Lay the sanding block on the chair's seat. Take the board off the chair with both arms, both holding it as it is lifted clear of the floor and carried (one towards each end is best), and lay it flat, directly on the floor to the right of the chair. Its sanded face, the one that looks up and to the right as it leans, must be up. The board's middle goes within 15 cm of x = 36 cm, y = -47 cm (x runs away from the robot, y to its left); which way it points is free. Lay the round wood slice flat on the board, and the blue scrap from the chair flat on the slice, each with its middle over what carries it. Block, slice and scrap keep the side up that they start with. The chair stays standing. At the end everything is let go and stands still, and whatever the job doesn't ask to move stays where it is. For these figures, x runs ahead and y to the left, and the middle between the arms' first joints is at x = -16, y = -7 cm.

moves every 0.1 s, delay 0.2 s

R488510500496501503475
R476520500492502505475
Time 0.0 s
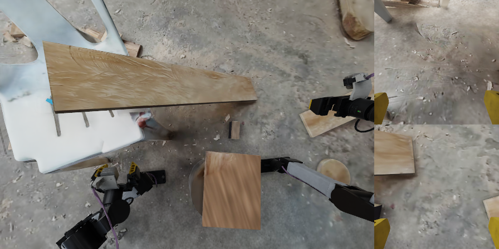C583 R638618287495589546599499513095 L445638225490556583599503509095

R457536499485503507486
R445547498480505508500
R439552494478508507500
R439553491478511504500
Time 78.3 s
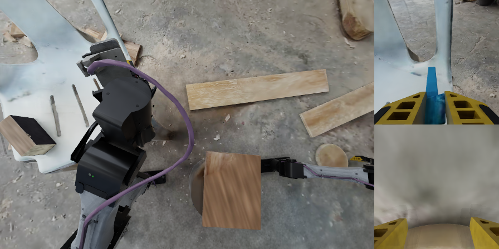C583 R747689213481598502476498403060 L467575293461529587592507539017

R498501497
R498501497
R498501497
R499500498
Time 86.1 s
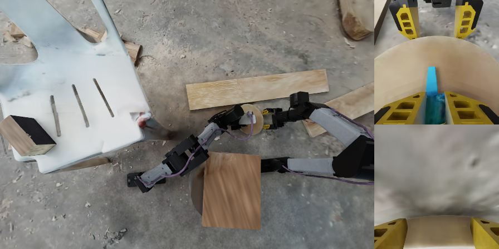C583 R622690277457590496505498400060 L597684276589546506507499400017

R499499500
R499499500
hold
hold
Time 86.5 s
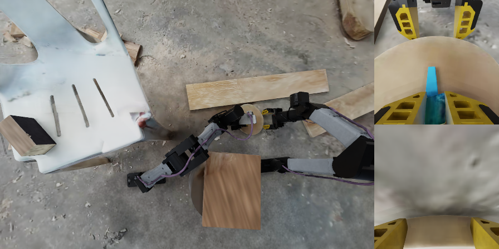C583 R622690277457590497505499400060 L597684276589546506507499400017

hold
hold
hold
hold
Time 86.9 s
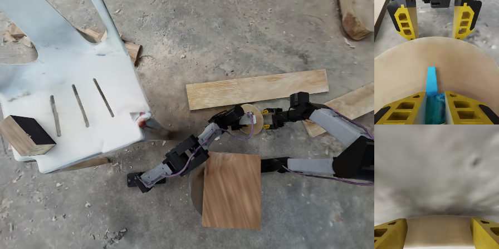C583 R622690277457590497505499400060 L597684275589546505507499400017

R499499501500499501534 L500500500500500500540
R499499501500499501534 L500500500500500500540
R501500499499499500518 L500500501500500500540
R504501497499500497500 L499500502500499500540
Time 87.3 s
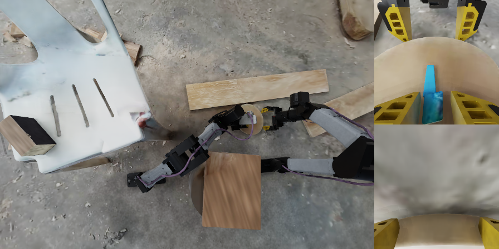C583 R620689278454589498505501400093 L597684275589546504506498400055

R504501497499500497500 L499500503500499500533
R504501497499500497500 L499501503500498500514
R504501497 L499501504
R504501497 L499501504
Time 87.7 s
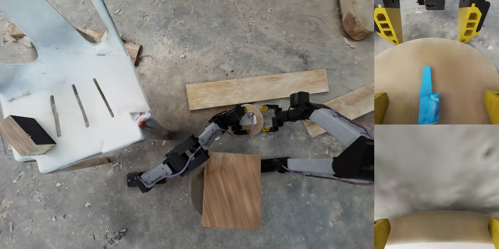C583 R620689278454589498505501400093 L597684274589546504505498400094

R503501498 L499501503
R502501498 L499501503
R501500498 L499501502
R500499498 L490490502500499502500
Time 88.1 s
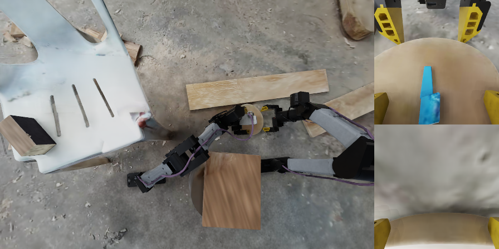C583 R621690278456590498505500400093 L597684275589546504506498400094

R498498499 L481480502500500505500
R497499499499499501500 L462480505499501515500
R496500499 L444480509498501525500
R496502500 L448495511500501524500
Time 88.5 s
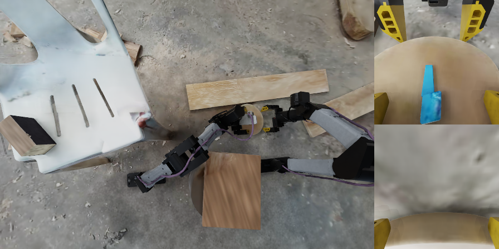C583 R621689277457590498505500400093 L595683275586551504506497400094

R496503501 L460509507501502520500
R497503501 L479518499501503512500
R498503501 L491520494501504507500
R498503501 L499518494501504503500
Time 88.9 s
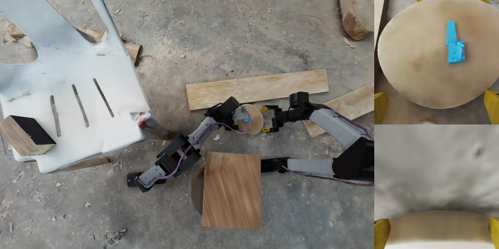C583 R620689277457590497506500400093 L580686280573568506510497401094

R498503501 L502519494500503502500
R498503501 L503510495501503500500
R498503501 L503503495501503499500
R498503501 L502503495
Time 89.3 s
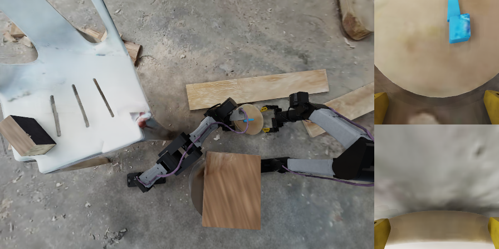C583 R620689277457590497506500400093 L580691280572570505509498400094

R499502500 L501502495
R495502499 L501502495
R491501499 L501502495
R486500498 L501502495
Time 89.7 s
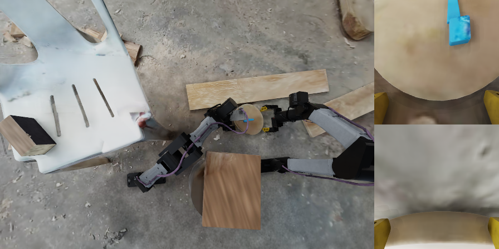C583 R620690278456590497506500400093 L580691280572569505509498400094

R483500499 L501502495
R483499499 L500502495
R485498499 L500502496
R486497499 L500501496
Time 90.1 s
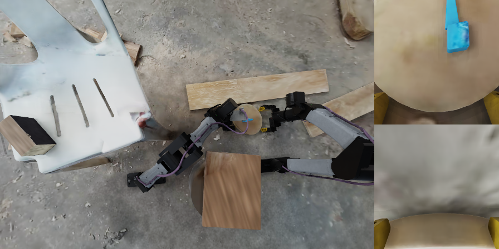C583 R618690277459591497506499400094 L580691280572569505507500400094

R487496499501500504500 L500501496
R487496499501499505500 L500501496
R487495499501499505500 L500501497
R487495499501499505500 L500501497
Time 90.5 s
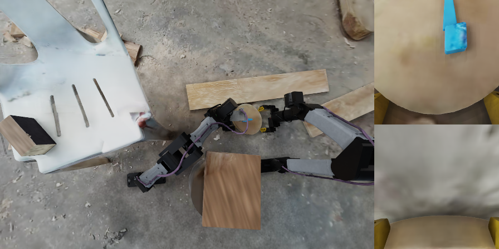C583 R617691277461592496505498400094 L580691280572569505507500400094

R487495499501499505500 L500501497
R487495499501499505500 L500501497
R487495499501499506500 L500501497
R488493501502499505487 L504489502501500497487
R490491503503500505487 L508476507504500493487
R485489503503499508491 L511474506504501492491
R478486502503498512500 L516471503506502491500
